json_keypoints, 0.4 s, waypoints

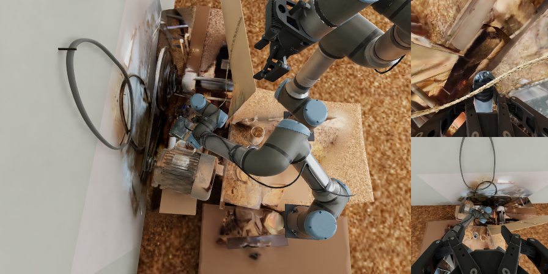R 376 -172 820, 47 1 -88, -1 -100 -1, 87. L 528 -285 22, -9 -5 -99, 79 61 -10, 45. Camera 487 198 1403, 2 -26 -97, -100 -7 0
{"right": {"points": [319.8, -172.7, 926.2, 376.5, -118.3, 820.9, 375.7, -225.4, 819.6]}, "left": {"points": [538.4, -278.1, 141.0, 553.8, -264.7, 18.3, 502.3, -304.6, 24.9]}}

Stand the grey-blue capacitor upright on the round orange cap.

{"left": {"points": [538.7, -276.9, 140.8, 537.5, -276.1, 20.1, 517.1, -291.9, 23.0]}}
